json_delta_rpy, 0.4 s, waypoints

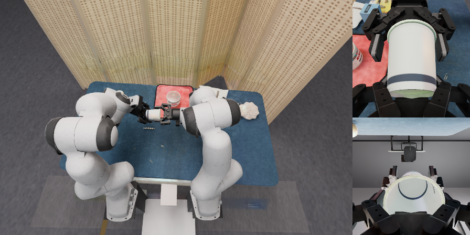R 430 58 210, 3 100 0, -100 3 0, 84. L 427 85 178, -2 -71 -70, -100 3 0, 57. Camera -196 -44 1231, 51 -2 -86, -1 -100 2

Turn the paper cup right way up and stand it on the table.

{"right": {"position": {"x": -1.7, "y": 0.0, "z": -1.3}, "rotation": {"roll": -0.7, "pitch": 0.3, "yaw": -0.1}, "grip": 0.79}, "left": {"position": {"x": 0.4, "y": 0.2, "z": -0.4}, "rotation": {"roll": -0.2, "pitch": 0.0, "yaw": 0.3}}}
